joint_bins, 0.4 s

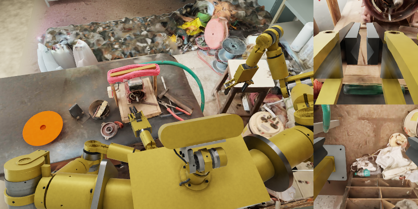R joints -48 42 87 -100 57 135 27, 434 -455 134, 2 1 -100, 2 -100 -1, 91. L joints 46 99 10 -84 12 119 -104, 459 133 95, 88 17 -44, 14 -99 -10, 7. Camera -148 111 1075, 53 -10 -84, -19 -98 0

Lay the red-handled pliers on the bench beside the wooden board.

128 128 128 128 128 128 128 255 126 126 53 85 101 154 204 25
